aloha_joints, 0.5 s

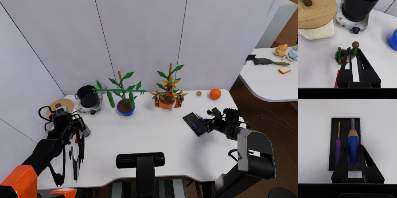R joints -16 99 -42 -6 34 -33, 357 -337 67, 67 37 -65, 49 -87 0, 19. L joints -4 77 -50 8 12 -17, 324 347 164, 80 14 -58, 26 -95 14, 11. Camera -88 -18 814, 64 -1 -77, -2 -100 -1
[-0.068, 1.344, -0.868, 0.142, 0.207, -0.298, 0.12, -0.283, 1.724, -0.735, -0.099, 0.585, -0.568, 0.20]

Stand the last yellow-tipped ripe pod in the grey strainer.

[-0.063, 1.354, -0.763, 0.025, 0.206, -0.301, 0.00, -0.283, 1.724, -0.735, -0.099, 0.585, -0.568, 0.00]
